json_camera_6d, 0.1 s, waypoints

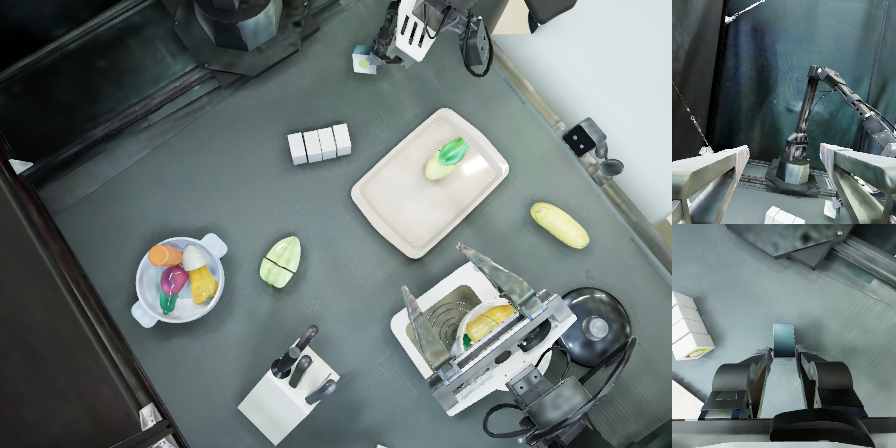R 61 -264 776, -46 25 85, 30 -86 42, 21. L 98 49 488, -61 -79 -9, 79 -61 -2, 60. Camera 758, 0 -21 -98
{"right": {"position": [0.061, -0.264, 0.776], "rotation": [-0.836, -0.449, -0.316, 0.303, -0.857, 0.416], "gripper": 0.021}, "left": {"position": [0.098, 0.049, 0.488], "rotation": [0.038, 0.086, -0.996, 0.792, -0.610, -0.023], "gripper": 0.060}}

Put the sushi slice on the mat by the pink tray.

{"right": {"position": [0.053, -0.267, 0.782], "rotation": [-0.819, -0.460, -0.342, 0.297, -0.851, 0.434], "gripper": 0.010}, "left": {"position": [0.097, 0.049, 0.488], "rotation": [0.038, 0.087, -0.995, 0.792, -0.610, -0.023], "gripper": 0.060}}
